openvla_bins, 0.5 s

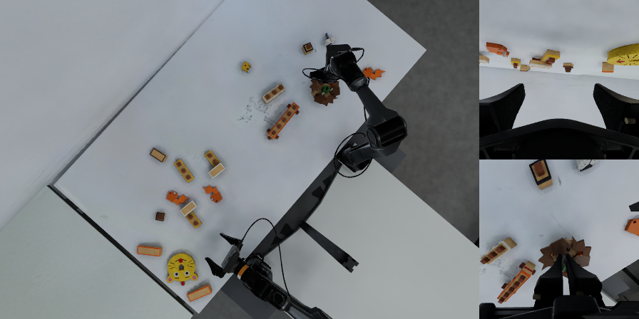R 322 -301 1258, 0 4 100, 100 -6 0, 6. L -87 328 1237, -74 -47 48, -52 85 4, 100. Camera 1340, 0 -4 -100

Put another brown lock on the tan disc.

128 128 128 128 128 128 0 128 128 128 128 128 128 255
